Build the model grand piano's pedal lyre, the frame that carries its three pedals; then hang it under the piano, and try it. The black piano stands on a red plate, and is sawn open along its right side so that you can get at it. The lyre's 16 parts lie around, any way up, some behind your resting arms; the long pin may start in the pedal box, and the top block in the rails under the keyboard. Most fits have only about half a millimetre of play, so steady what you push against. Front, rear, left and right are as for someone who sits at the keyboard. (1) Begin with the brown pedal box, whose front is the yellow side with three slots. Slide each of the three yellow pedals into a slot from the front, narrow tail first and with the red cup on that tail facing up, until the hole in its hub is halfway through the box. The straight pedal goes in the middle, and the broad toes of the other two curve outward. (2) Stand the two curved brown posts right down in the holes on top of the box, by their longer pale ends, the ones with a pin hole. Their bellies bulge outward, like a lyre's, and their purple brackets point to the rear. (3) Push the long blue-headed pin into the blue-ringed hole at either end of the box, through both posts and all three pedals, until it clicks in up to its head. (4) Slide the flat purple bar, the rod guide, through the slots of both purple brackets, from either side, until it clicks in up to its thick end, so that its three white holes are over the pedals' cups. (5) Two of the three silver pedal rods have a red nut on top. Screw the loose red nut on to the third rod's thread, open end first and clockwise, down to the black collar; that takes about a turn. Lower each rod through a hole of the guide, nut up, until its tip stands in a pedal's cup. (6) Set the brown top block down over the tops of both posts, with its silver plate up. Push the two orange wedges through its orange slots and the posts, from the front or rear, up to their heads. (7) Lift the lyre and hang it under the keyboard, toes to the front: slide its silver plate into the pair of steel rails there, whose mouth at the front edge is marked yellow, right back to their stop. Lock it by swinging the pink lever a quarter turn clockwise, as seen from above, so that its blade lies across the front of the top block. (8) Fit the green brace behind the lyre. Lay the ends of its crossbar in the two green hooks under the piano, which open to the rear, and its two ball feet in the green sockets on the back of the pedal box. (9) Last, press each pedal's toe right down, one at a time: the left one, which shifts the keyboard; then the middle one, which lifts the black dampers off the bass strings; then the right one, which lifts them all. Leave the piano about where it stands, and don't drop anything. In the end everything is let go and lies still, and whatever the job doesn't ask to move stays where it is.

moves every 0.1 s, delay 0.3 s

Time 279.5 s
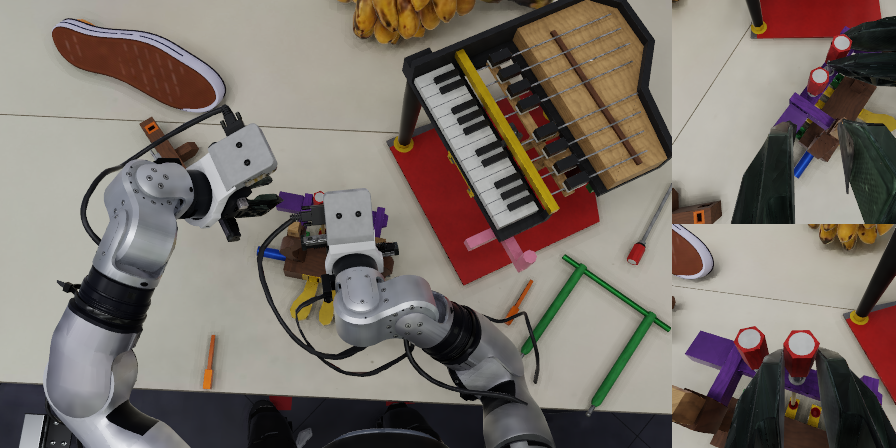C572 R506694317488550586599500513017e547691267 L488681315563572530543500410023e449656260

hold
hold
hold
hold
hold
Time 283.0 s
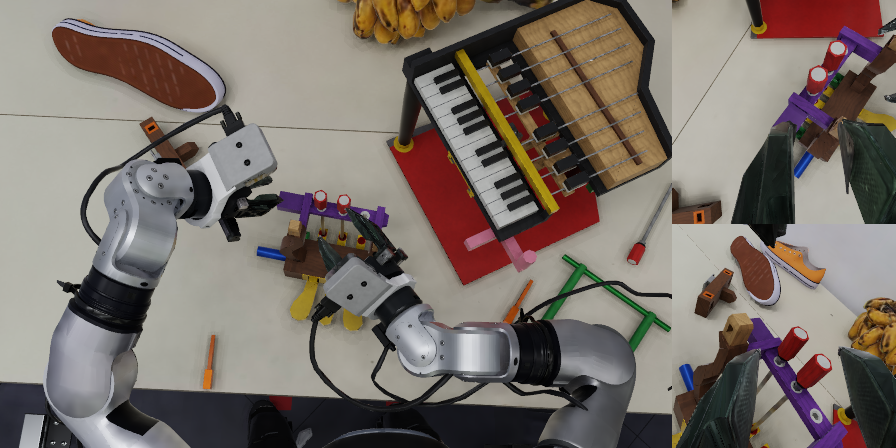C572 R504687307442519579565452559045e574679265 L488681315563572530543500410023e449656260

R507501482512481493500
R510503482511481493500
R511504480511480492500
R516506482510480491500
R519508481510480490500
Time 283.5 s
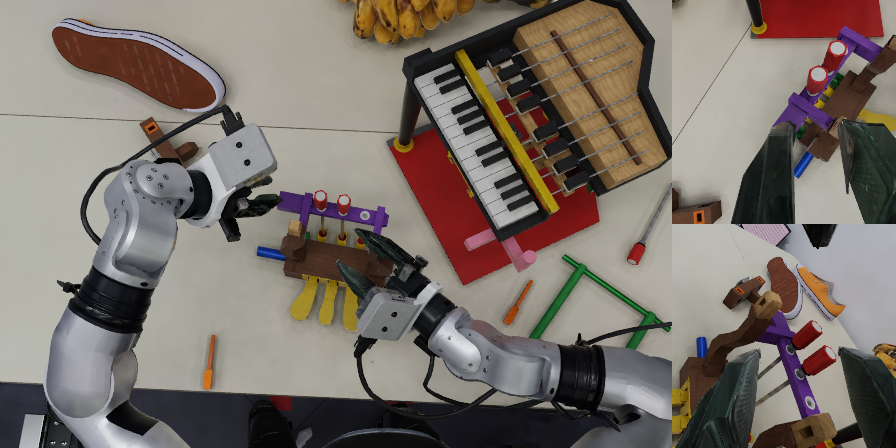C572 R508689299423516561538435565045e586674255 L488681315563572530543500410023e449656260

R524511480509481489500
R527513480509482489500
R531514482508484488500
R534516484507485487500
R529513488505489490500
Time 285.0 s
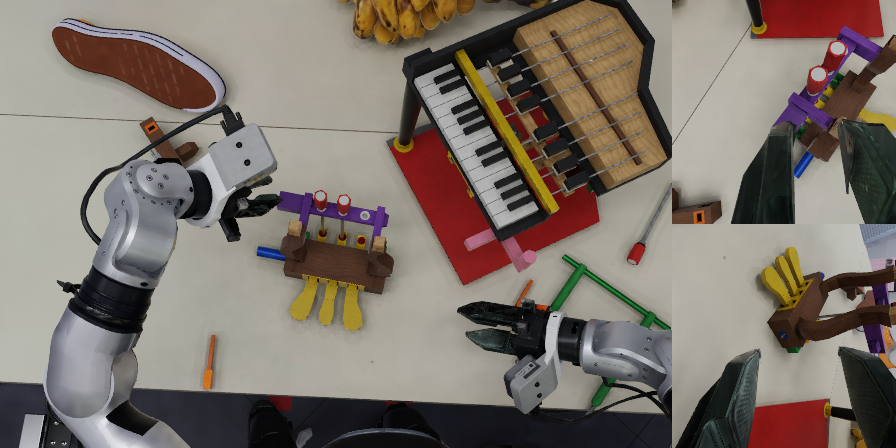C572 R544706281416549522466420549045e594661236 L488681315563572530543500410023e449656260

R545514507505504484500
R545514509505505483500
R541512509505505485500
R541511511505506485500
R544511513505507483500
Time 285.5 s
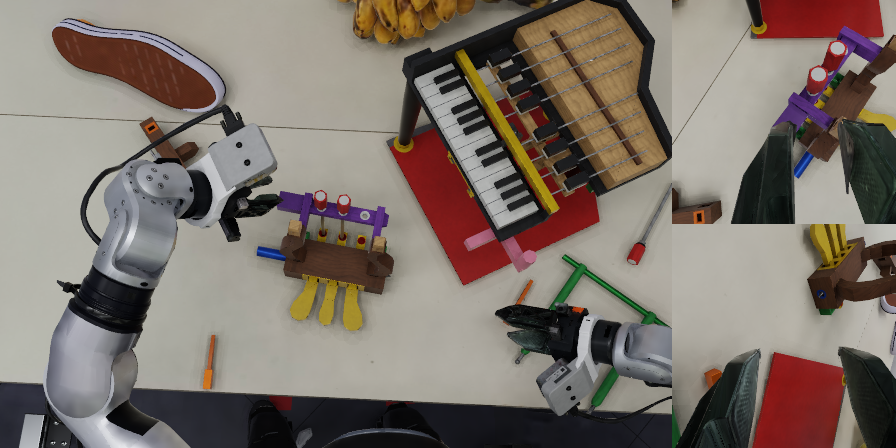C572 R560713282428564527450426545045e594660235 L488681315563572530543500410023e449656260

R537508512505507485500
R537508513506507484500
R541508515506508482500
R533506512504507486500
R534505513504508485500
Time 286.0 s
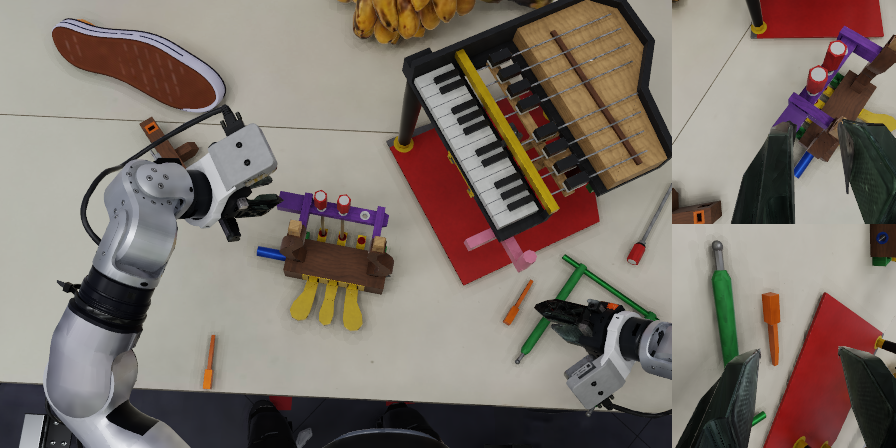C572 R573717286443575534439434543045e594659235 L488681315563572530543500410023e449656260

R536505516506508482500
R540506519507508478500
R539505519506508477500
R537503519505508477500
R535502519505508477500
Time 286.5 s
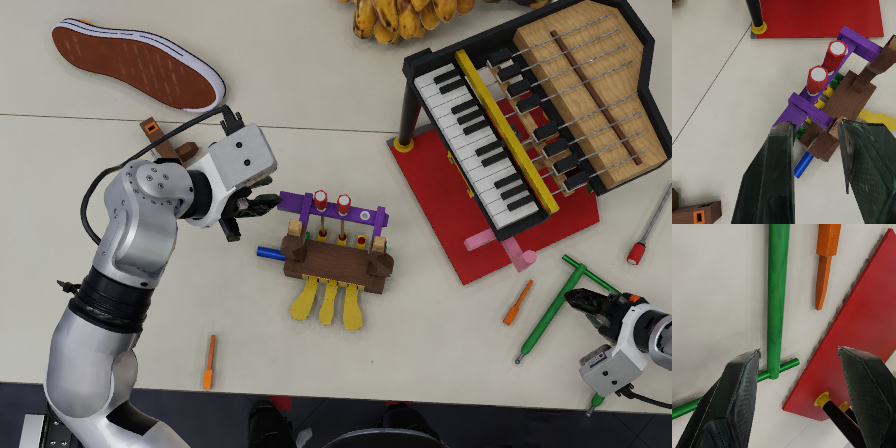C572 R587721291468584543427449545045e594659235 L488681315563572530543500410023e449656260

R533500519505508477500
R531499518505507478500
R523497513504505484500e501509501
R520496512503504485500e501509502
R518494512503504486500
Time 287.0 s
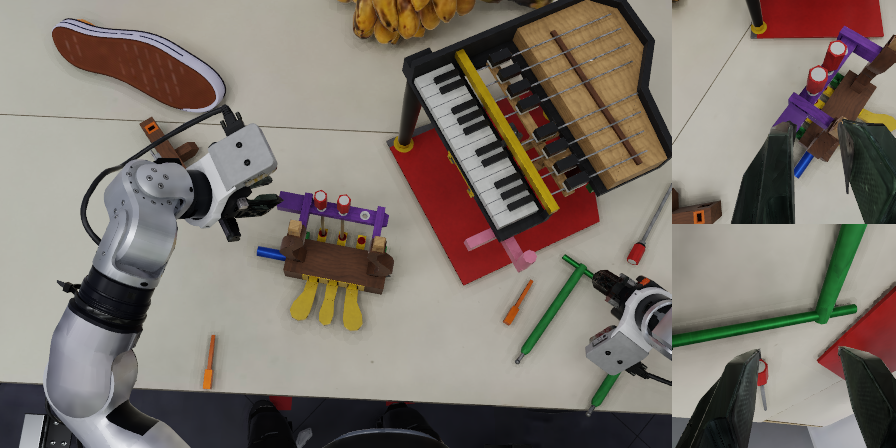C572 R598724298497587549418470549045e594661237 L488681315563572530543500410023e449656260

R517490516504504486500
R516494509502504489500
R514495507502504490500
R514495506502503490500
R514494507502503490500
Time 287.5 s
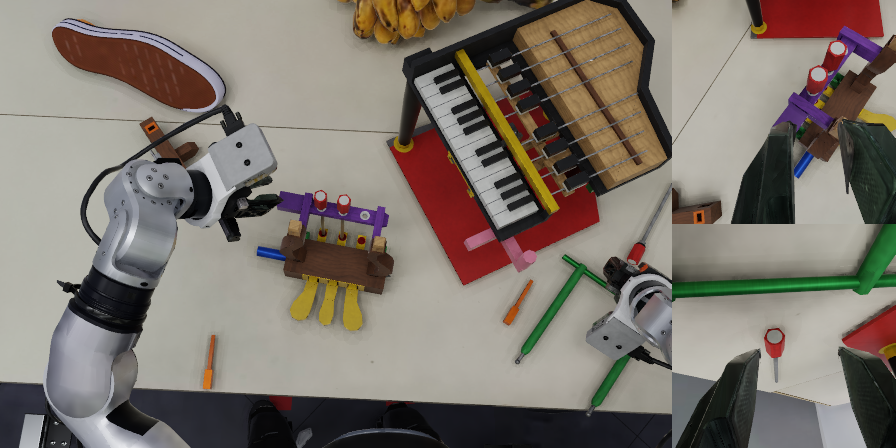C572 R603724303517584551415486551045e594665239 L488681315563572530543500410023e449656260

R514494507501503489500
R514495506501504489500
R512497503501503492500
R511496501501502496500
R508496501
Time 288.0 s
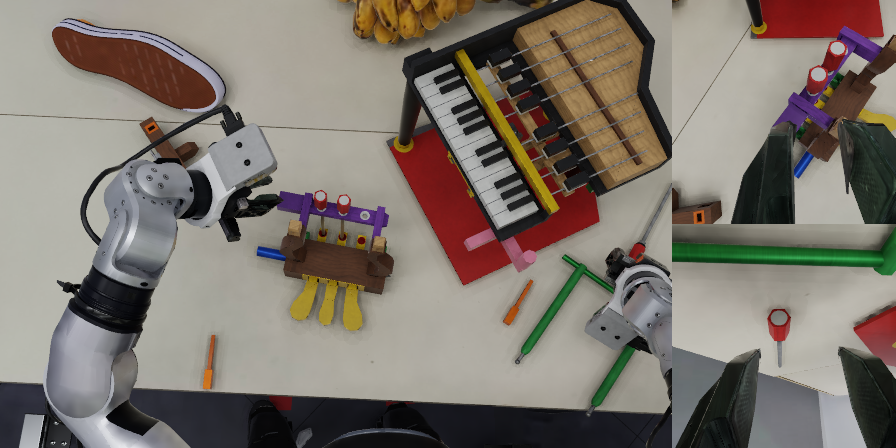C572 R606724306529581551415497553045e594666240 L488681315563572530543500410023e449656260

R507497500
R508497500501502498500
R508497500501502498500
R507497500
R505498499
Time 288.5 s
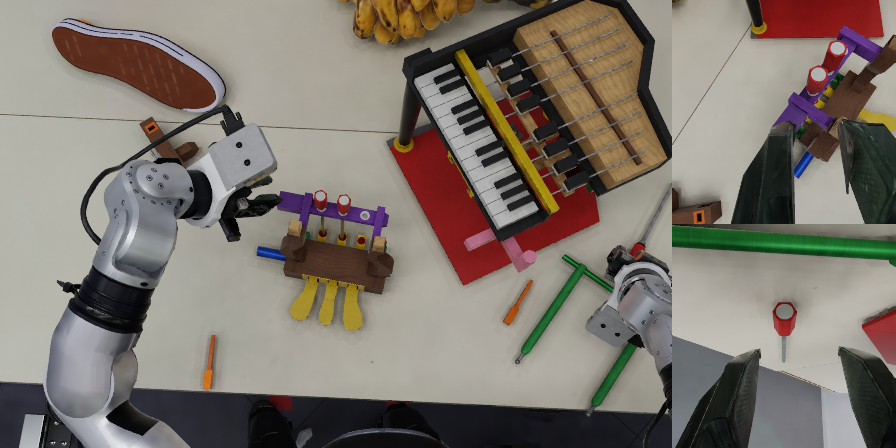C572 R607724306531580551415499553045e594667241 L488681315563572530543500410023e449656260

R503499499
hold
hold
hold
hold
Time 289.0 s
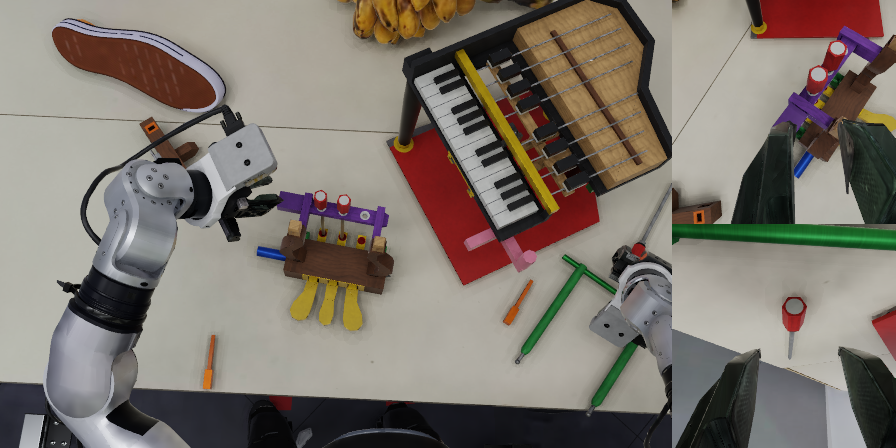C572 R608723306533580551416500554045e594667241 L488681315563572530543500410023e449656260

R502507504
R504514506
R506517507
R506514505500501500500
R504508503
R502507503
R501507504
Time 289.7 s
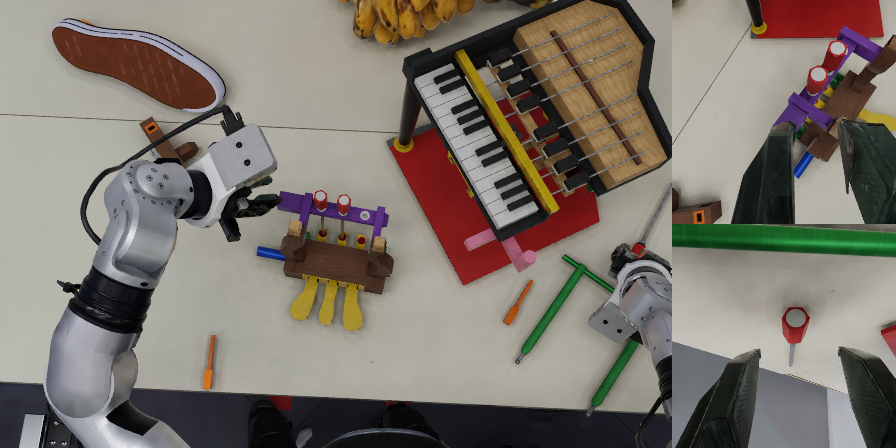C572 R610727308533579551416500555045e593670243 L488681315563572530543500410023e449656260

R501509504
R501508503
R501508503
R500507504
R500505503
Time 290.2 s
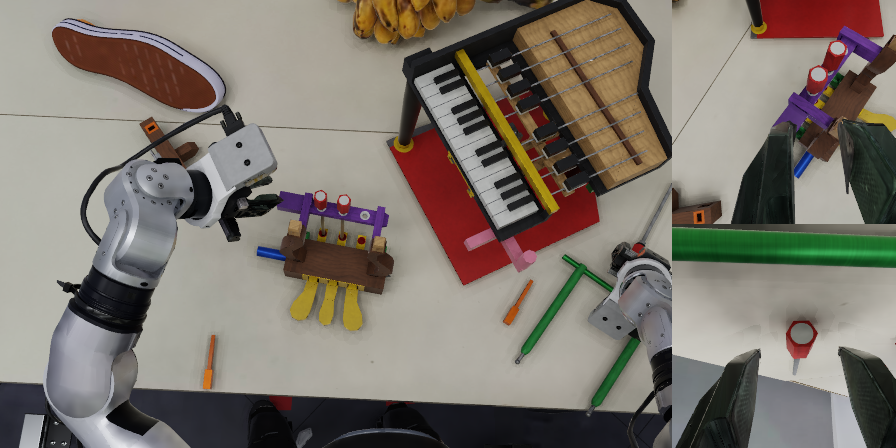C572 R611731310534579551417499556045e592673245 L488681315563572530543500410023e449656260

R499503501
R498502500500499500460
R497502501500499500460
R497502501500499500470
R498502500499499500485
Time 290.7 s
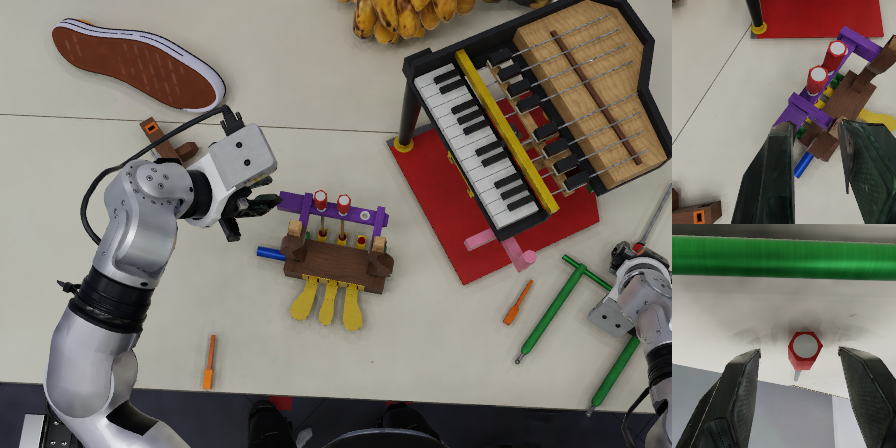C572 R612732310534579551417500556038e591674246 L488681315563572530543500410023e449656260

R497502500499499500485
R497502500499499500485
R498501500
hold
hold
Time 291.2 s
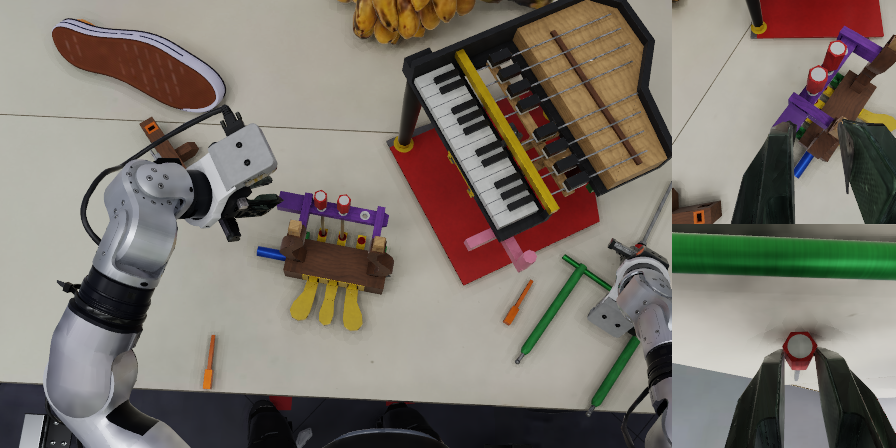C572 R612732311534579551417500556017e591674246 L488681315563572530543500410023e449656260

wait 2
R500486499
R500470499
R491468490499497507490
R484472483498494514490
R474480477496492519490
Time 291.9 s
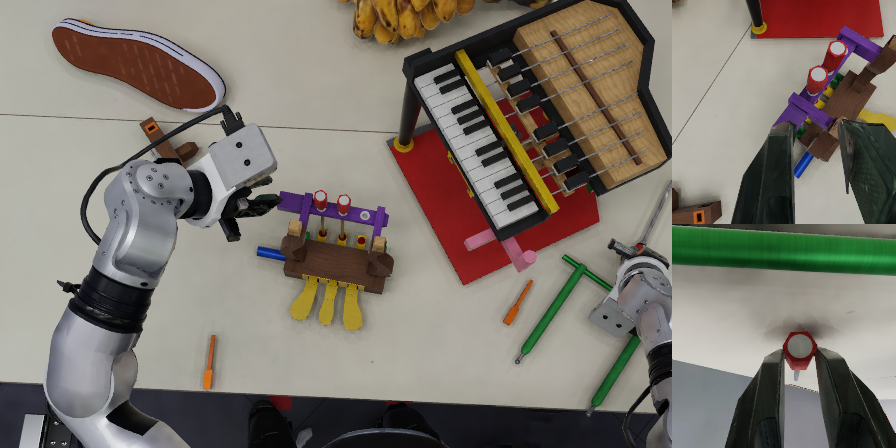C572 R612729310534579550416502554016e592672245 L488681315563572530543500410023e449656260

R469482477495491521490
R468481477494492521490
R468480476493493521490
R478485485495496514490
R477484487495498514490
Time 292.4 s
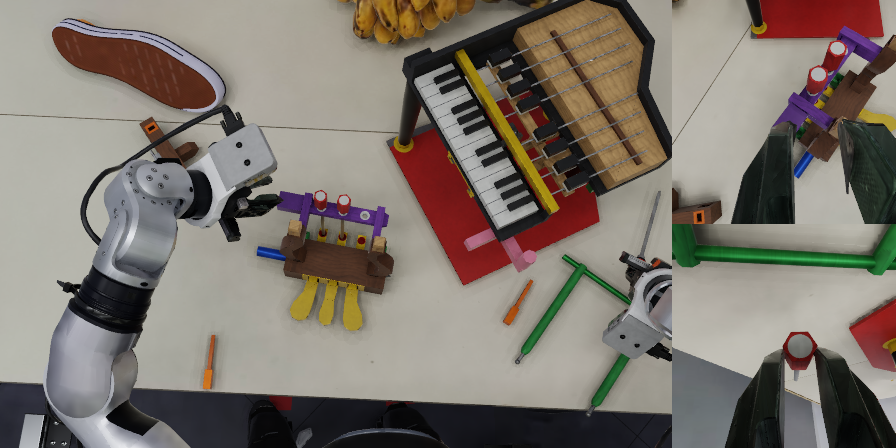C572 R605720301513588547413487547016e594662239 L488681315563572530543500410023e449656260

R474481485493498515490
R481483487495499512490
R480482487494500512490
R476480485492500513490
R477481488494500512490
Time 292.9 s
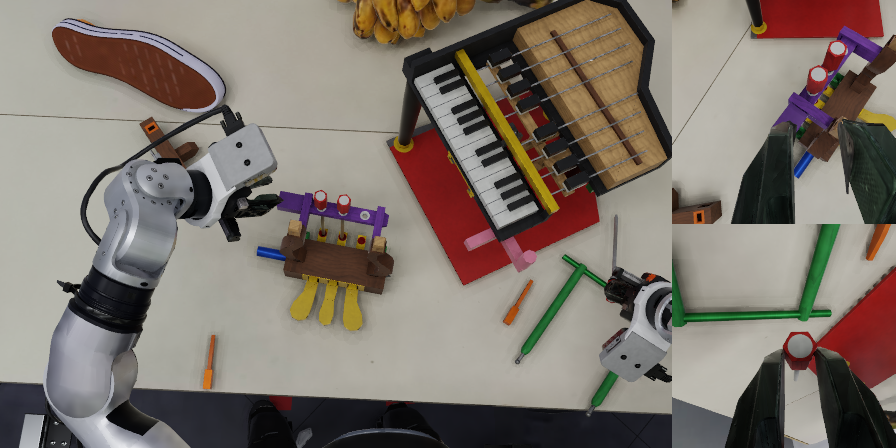C572 R592713292487593535414471543016e594657236 L488681315563572530543500410023e449656260

R472478486492502513490
R467475484489503514490
R454469483487504518490
R451468483485505519490
R447465486486508518490
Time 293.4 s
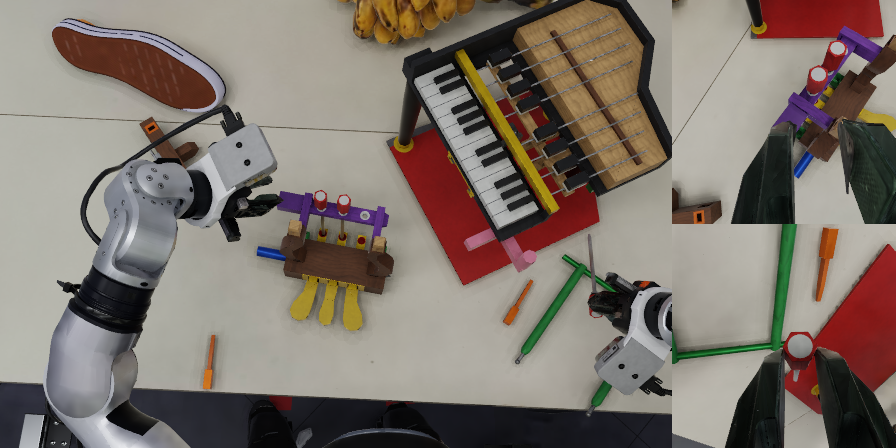C572 R583706286474593525419465547016e594656235 L488681315563572530543500410023e449656260

R445464488486510517490
R445463491487512515490
R445463495488514514490
R446463500490516512490
R447464503491518511490
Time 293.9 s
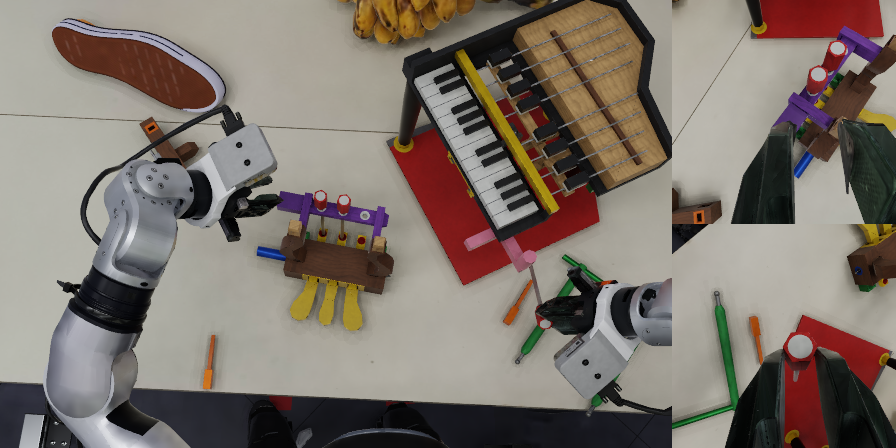C572 R562692281454588510433458560016e593653234 L488681315563572530543500410023e449656260

R450466508492520510490
R454468511493523509490
R460471517494525508490
R466474520494525507490
R472479524493525507490
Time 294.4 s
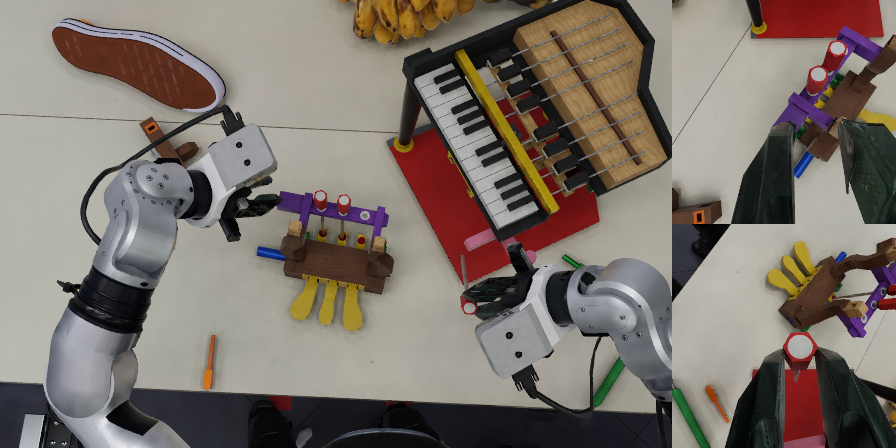C572 R537676282442580513455455577016e591653241 L488681315563572530543500410023e449656260

R476482527492526508490
R488489520494519506490
R491491521494518506490
R489489524493518508490
R485488528491519510490
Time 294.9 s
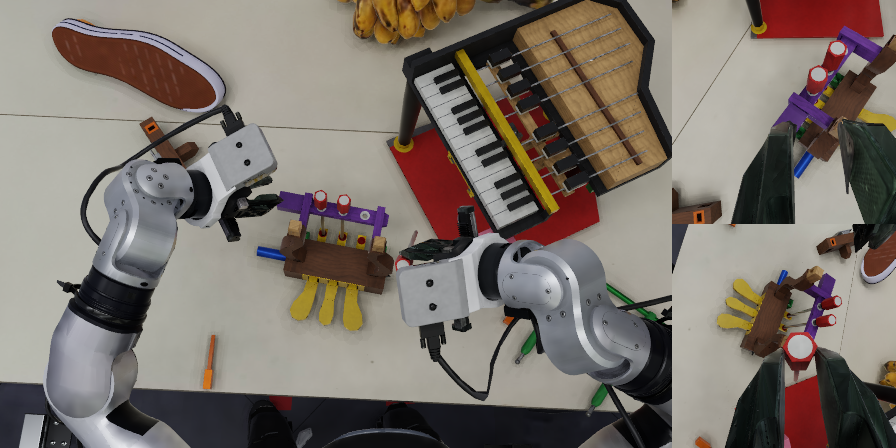C572 R520665291440575527487458590016e580648258 L488681315563572530543500410023e449656260

R490490530489520511490
R494492529487518512490
R496493528487517513490
R498495527486515513490
R499497524486512513490
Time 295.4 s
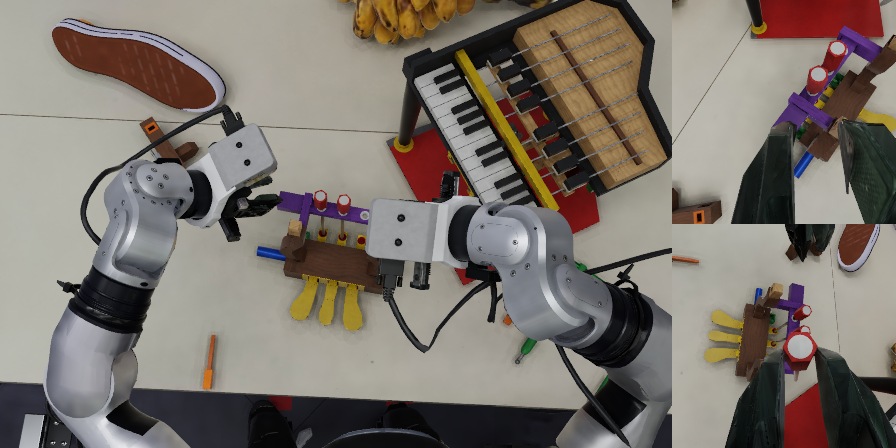C572 R514661302438572532514470594016e571647265 L488681315563572530543500410023e449656260

R501498516490508510490
R501499513491506509490
R501498512492505508490
R500498512492505508490
R501499509494504506490
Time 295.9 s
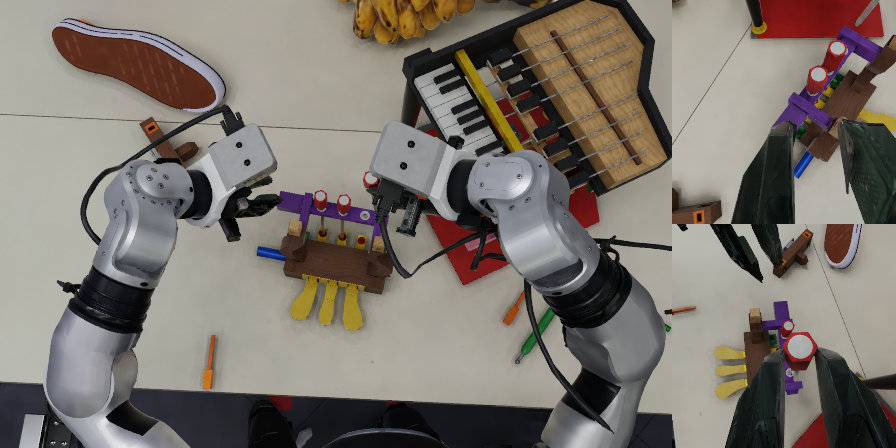C572 R513661311432567531533491594016e565648268 L488681315563572530543500410023e449656260

R501502505496502504490
R501504502
R499505500
R498504499
R498501498
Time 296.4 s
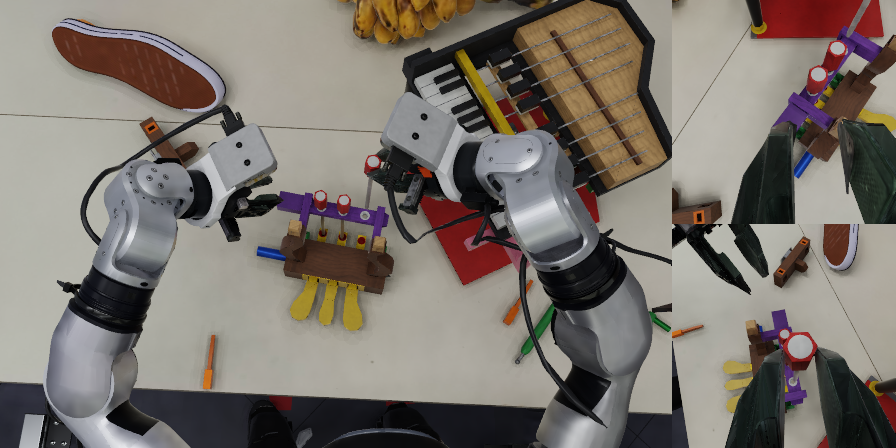C572 R513662314429564528538502593016e564649269 L488681315563572530543500410023e449656260

R498498497
R499497498
R499497498
R499497498
R499497498
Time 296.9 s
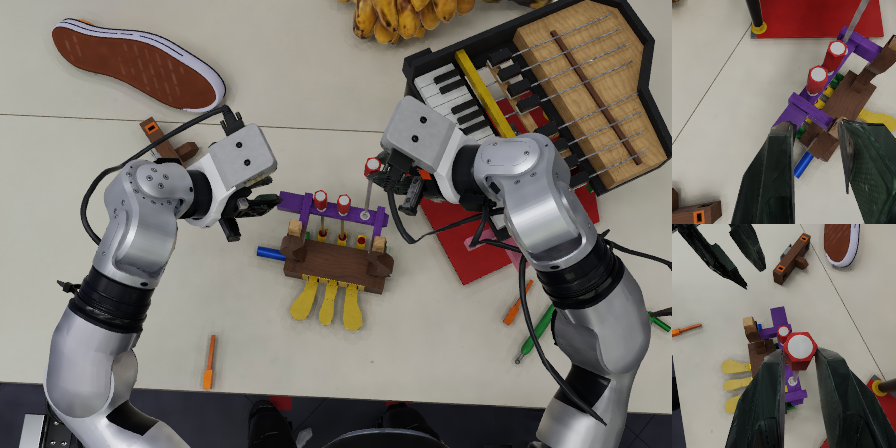C572 R513665315429564528538502592016e564651270 L488681315563572530543500410023e449656260

R500497499
R500498499
hold
hold
R499501499500500499490
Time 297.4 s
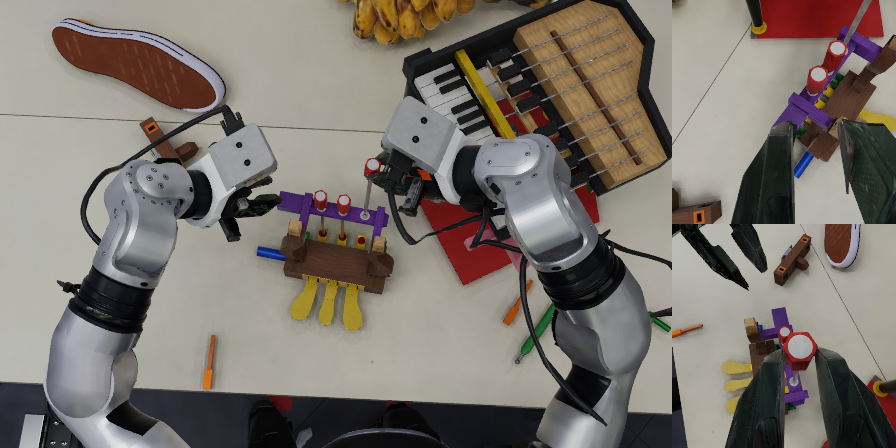C572 R513664314428564528538502592016e565651270 L488681315563572530543500410023e449656260

R498504498
R498504499
R498503499
R499502500
R499502500
R499502500
R499502500
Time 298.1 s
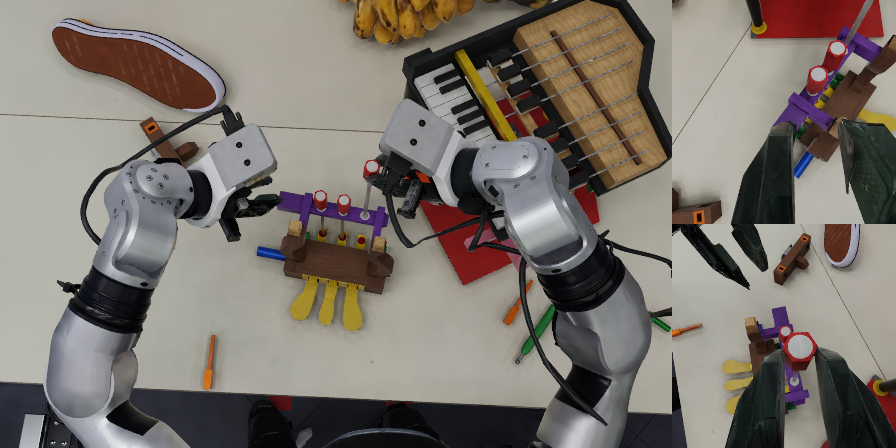C572 R513665314429564528538502592016e565651270 L488681315563572530543500410023e449656260

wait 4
R500503500500500499490
R500505500
R500505500
R499503499
R499502499
R499503499
R499505499
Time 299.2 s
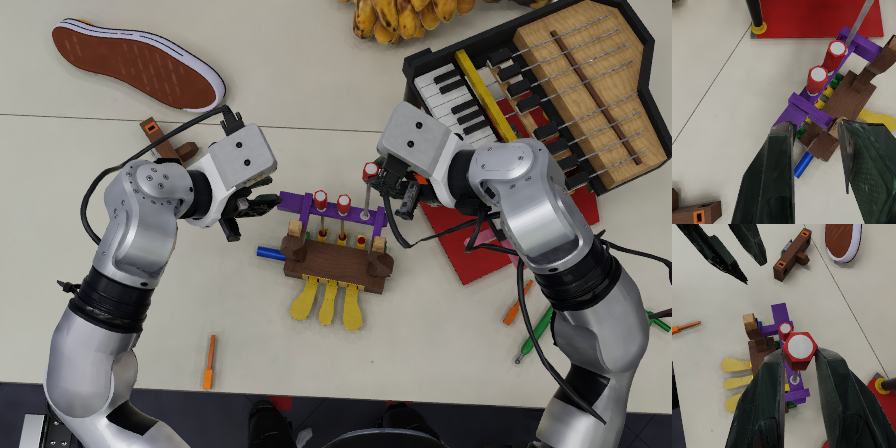C572 R513667314430565528538502592016e565652270 L488681315563572530543500410023e449656260

R499506499
R499506499
R499503499
hold
R499498499
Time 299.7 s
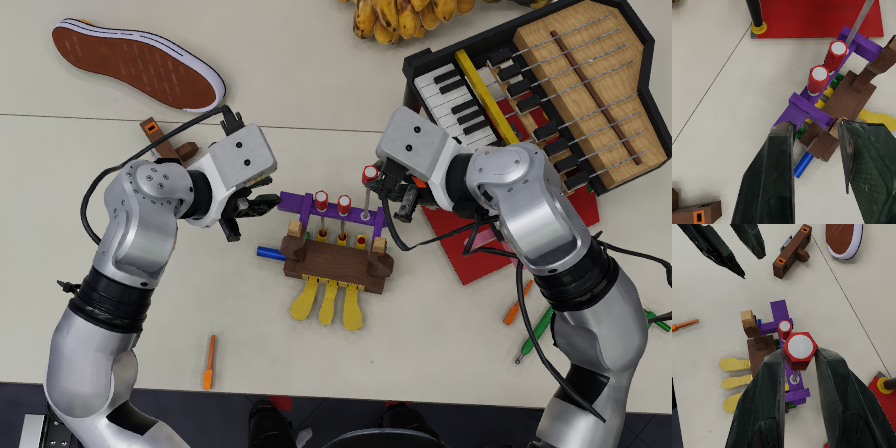C572 R513670314430565528538502592016e565654270 L488681315563572530543500410023e449656260

R499498499
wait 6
R500511500
R500524501500500499490
R500531500
R500530500
R498528499
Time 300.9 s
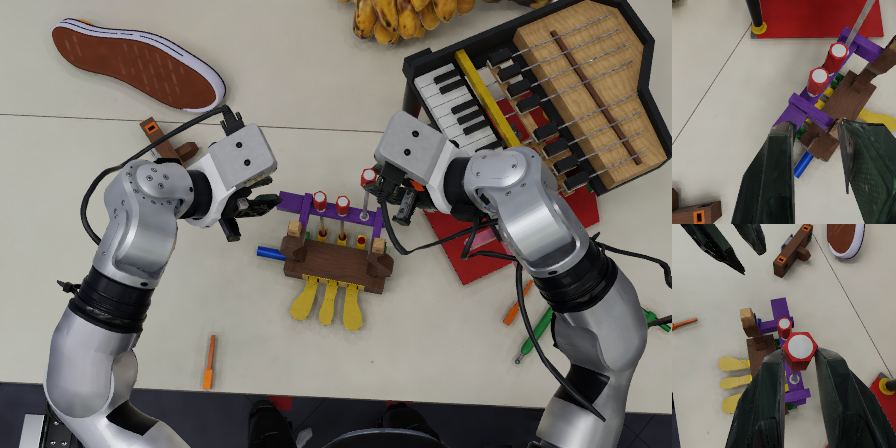C572 R513674314430565528538502592016e566657270 L488681315563572530543500410023e449656260

R498527500
R498518500
R499515500
R499514500
R499515500
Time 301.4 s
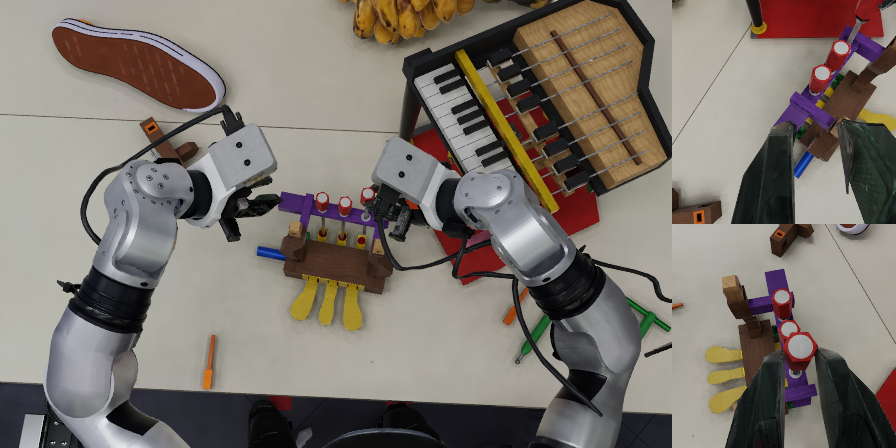C572 R513686314430566527538502592016e569666270 L488681315563572530543500410023e449656260

R499512500
R499508500
R499508500
R499508500
R499508500
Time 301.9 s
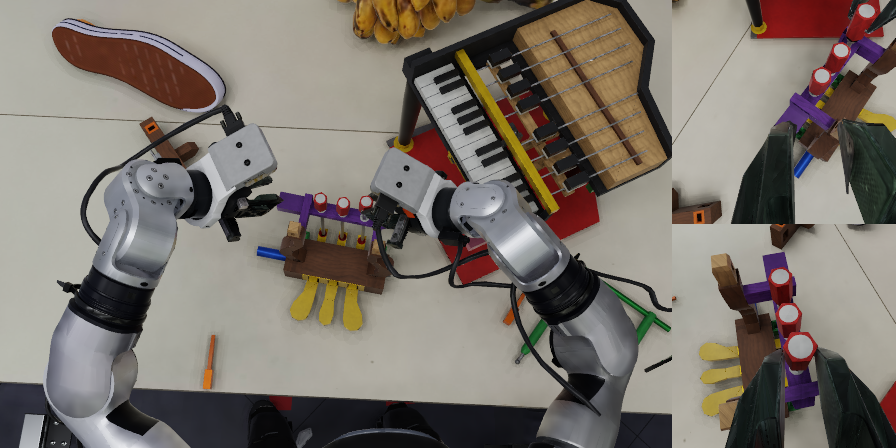C572 R513692314430566527538502593016e570670269 L488681315563572530543500410023e449656260

R500508500
R500509500
R500509500
R500506500
R499504500
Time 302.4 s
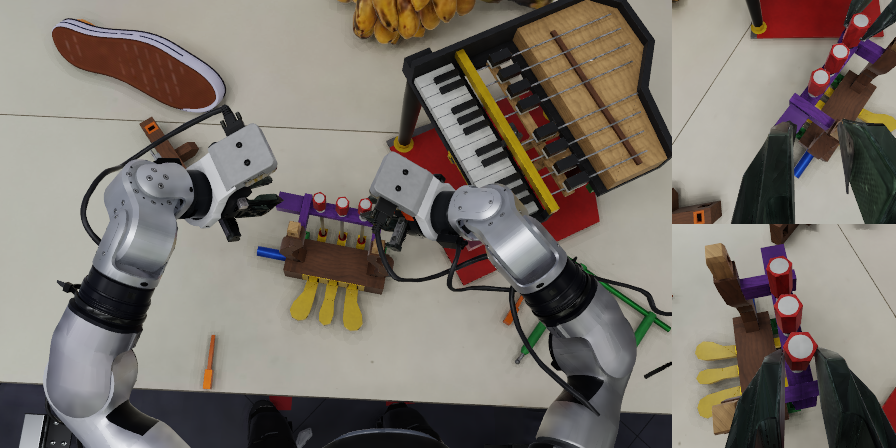C572 R513694314429565527538502593016e570671269 L488681315563572530543500410023e449656260

R499503500
R500503500
R500503499
R500502499
R500502499
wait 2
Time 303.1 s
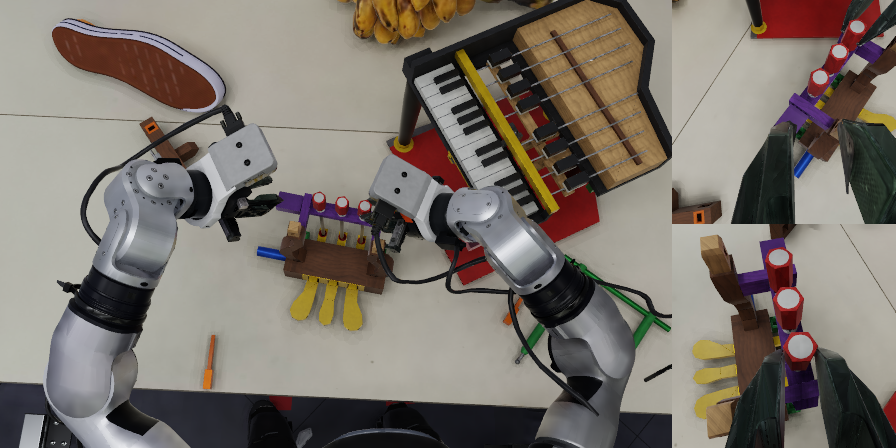C572 R512695314429565528538502593016e570672269 L488681315563572530543500410023e449656260

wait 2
R500500500500501500514 L494505512501492500500
R500500500500500500508 L489510523501485500500
R500500500500500501505 L485514528501479499529
L484514527502478499529
R503489500 L484514523502478499516
R506479498500500499500 L486513522502479499500
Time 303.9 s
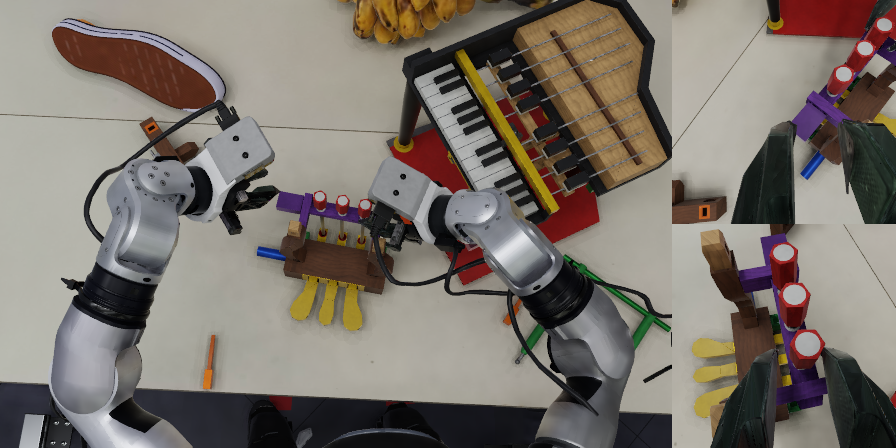C572 R512696314430566527538502593024e570672269 L486684321558572539555501417035e450658261

R508472496 L485513520502479499500
R508472494 L485512519502478499500
R505483496 L485512517502478499500
R502493498 L485512516502479499500
L484512514502479499500
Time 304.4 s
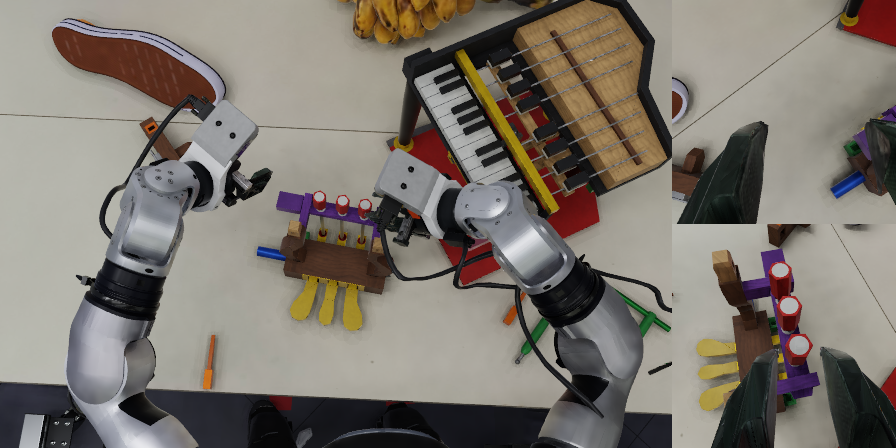C572 R515689314431566528538500593024e571669269 L479691330543570556577503437051e451663263

L484511513502478499500
L485511510502478499500
L485511509502479499500
L484511507503479499500
L484511506503479499500
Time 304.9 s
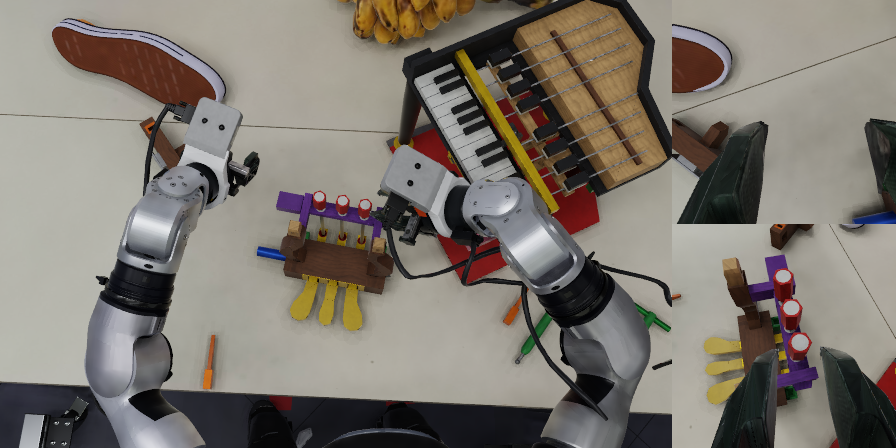C572 R515686313431566528538501593024e571666269 L472698337520569570595504469051e453670265

L484510505504479499500
L486508504504479499500
L485508502504479499500
L485508501504479500500
L484508499504479500500e511519499
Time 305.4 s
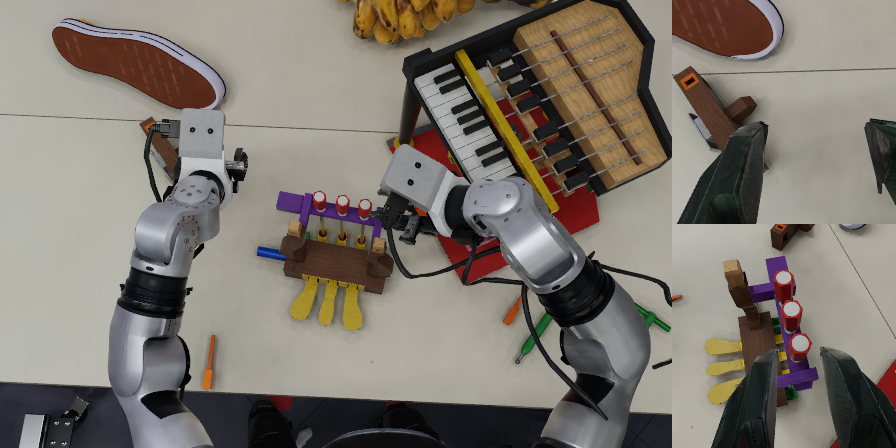C572 R515686313430566528538501593024e571666269 L465705339499567574600503499051e456677265

L485509498503480500500
L482507496504480501500
L482505496504481502500
L488504497503486502500
L491501498503489502500
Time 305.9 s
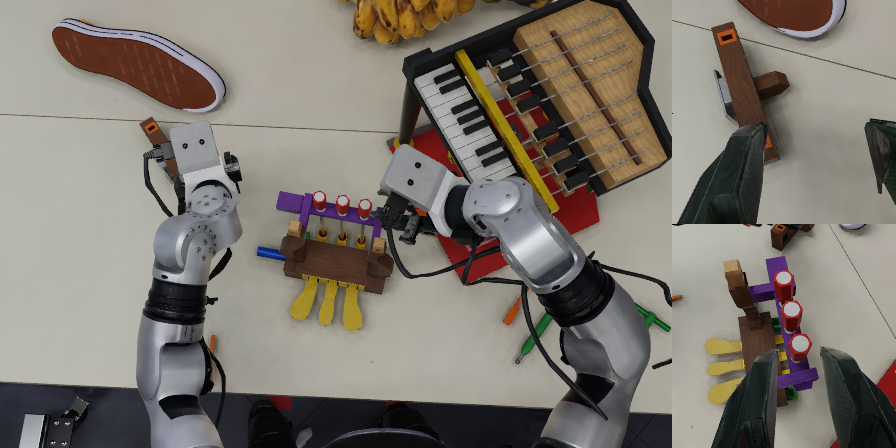C572 R515686313430566528538501593024e571666269 L459712338477566571595501530051e460686264

L492501497502491502500
L494501496502493501500
L495501496502494501500
L496500497502494502500
L497500498502494502500
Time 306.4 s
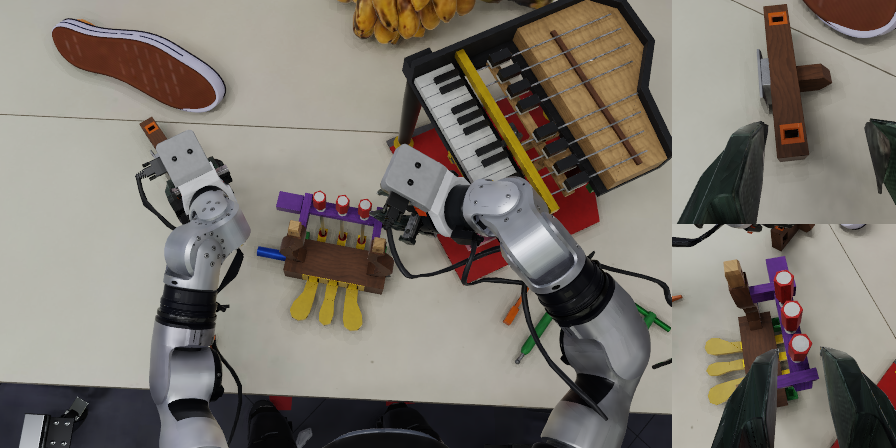C572 R515686313430566528538501593024e571666269 L453716335461565566586500550051e462690263

L498498499502497502500
L499498500
L501496501
L501495501
L501495501
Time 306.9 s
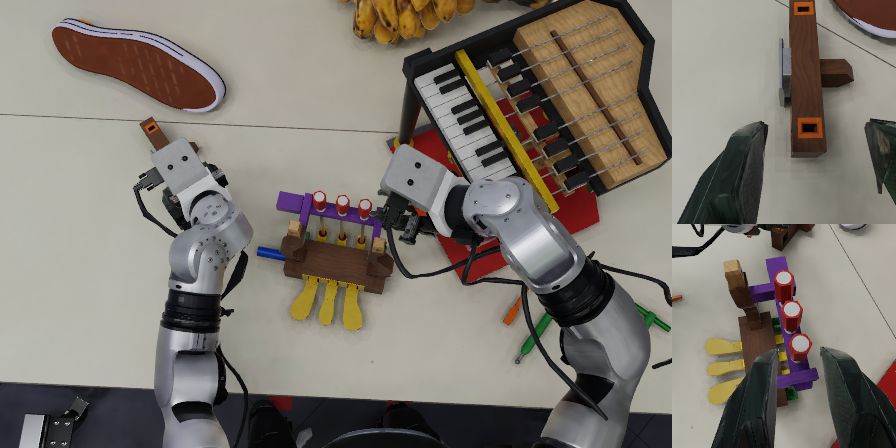C572 R515686313430566528538501593024e571666269 L452717334457564563582499557051e463691262

L501496502
L501497501
L501498501
L501498501
hold
